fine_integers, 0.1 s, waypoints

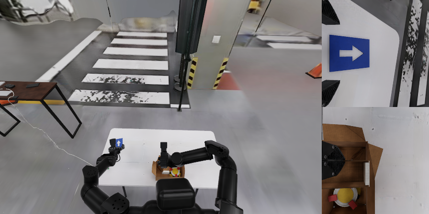R 374 33 213, 24 0 -97, 2 -100 0, 3. L 602 491 49, 71 19 -67, 25 -97 0, 99. Camera -52 58 1299, 70 1 -71, 3 -100 2
37389,3316,21267,31179,268,3833,253,60205,49150,4926,-27587,-3563,-12161,9923

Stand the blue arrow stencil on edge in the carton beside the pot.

37389,3316,18268,31181,283,3845,0,61720,49205,2947,-27619,-3560,-12137,9905
